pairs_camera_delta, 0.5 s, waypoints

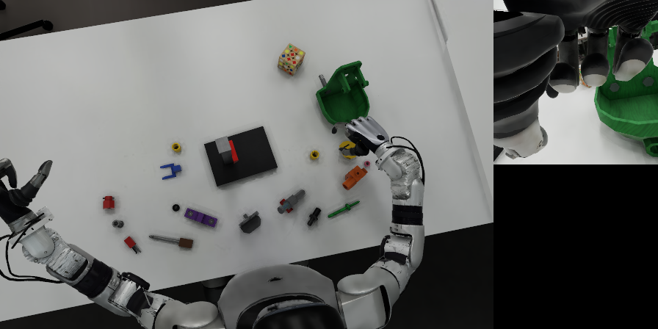R 231 -59 796, -48 18 86, 34 94 -1, 38, tips -9 -74 134, -11 -124 133, 2 -77 89, 16 -82 84, 33 -86 75. L -375 -18 522, 43 -90 7, -82 -42 -39, 88, tips -15 47 136, -17 152 126, 3 80 84, 18 83 80, 32 84 73. Camera 864, 0 -24 -97

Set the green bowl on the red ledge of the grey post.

R: position x=-39 y=+25 z=+68 rotation rx=-6.5 ry=+11.9 rz=-14.3 grip=-3 thumb thumb_x=+0 thumb_y=+1 thumb_z=+0 | L: position x=+0 y=+0 z=+0
